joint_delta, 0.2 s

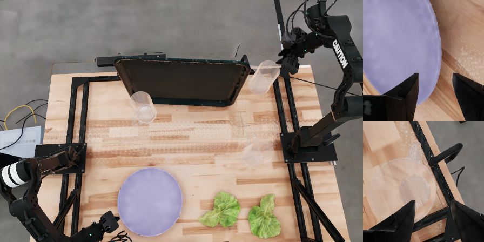R joints -89 96 86 -71 -23 -64, 333 -393 186, 14 39 -91, 92 -40 -3, 35. L joints -70 106 67 -59 -35 -13, -238 269 73, 31 -49 -81, -42 70 -58, 33. Camera -163 6 1003, 30 0 -95, -5 -100 -1

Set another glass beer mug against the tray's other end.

R500500500500500500499 L494509510498503515501
